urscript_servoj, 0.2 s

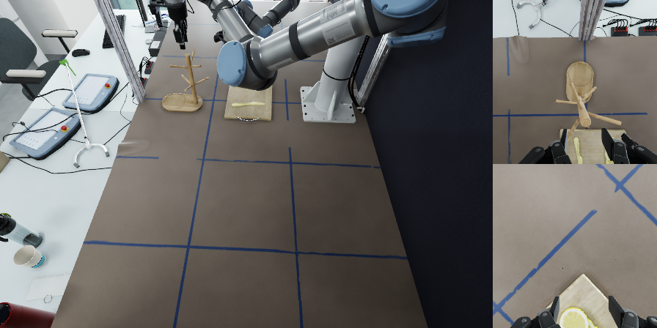R joints 40 -55 91 -90 116 105, 505 -185 79, 0 0 -100, -71 -70 0, 75. L joints -55 -166 -64 -72 -126 -45, 688 34 353, 1 0 -100, -2 -100 0, 55. Camera 379 1117 999, 2 -58 -82, -100 -4 0
servoj([0.6955, -0.9597, 1.5932, -1.5724, 2.0185, 1.8277]) # right
rq_move(38) # right
servoj([-0.9663, -2.9017, -1.1146, -1.2651, -2.1909, -0.7881]) # left
rq_move(94) # left

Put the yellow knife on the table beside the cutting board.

rq_move(37) # right
servoj([-1.0079, -2.7638, -1.2415, -1.2423, -2.2127, -0.7391]) # left
rq_move(93) # left
